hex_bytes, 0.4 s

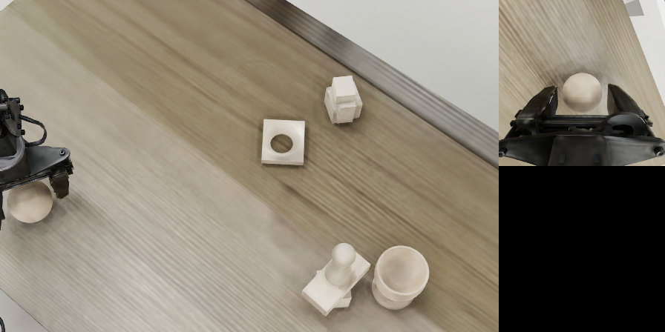R -211 712 314, -1 100 3, -94 0 -34, 50. Camera 750, 0 90 43, 100 0 0

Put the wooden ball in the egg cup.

80080088C8047F77FC09D
